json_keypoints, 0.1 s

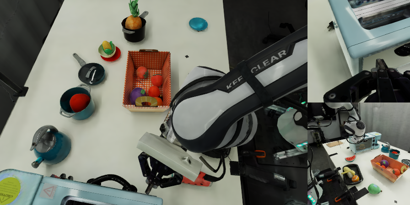R 556 274 174, 33 66 -67, 89 -45 0, 0. Camera 551 312 748, 2 -46 -89, -100 -8 2
{"arm": {"points": [516.1, 194.3, 254.8, 546.9, 278.2, 174.2, 564.8, 269.3, 174.2]}}

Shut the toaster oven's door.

{"arm": {"points": [512.7, 193.7, 257.3, 543.4, 278.1, 177.1, 561.3, 269.2, 177.1]}}
